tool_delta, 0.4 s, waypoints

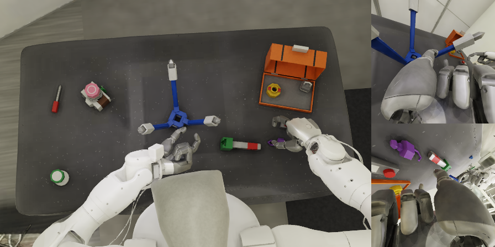R 304 1448 326, -49 87 4, -10 -2 -99, 47, tips -52 -69 198, -49 -125 197, -23 -77 97, -4 -81 91, 15 -88 82. L 14 1406 321, 46 -5 89, 85 33 -42, 32, tips -45 77 197, -43 117 197, -21 75 100, -1 76 94, 18 83 84. Camera 1538, 0 97 24, 100 0 0

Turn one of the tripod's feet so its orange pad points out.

R410503523514452507499 L583536522497522515503t500500500i500500500
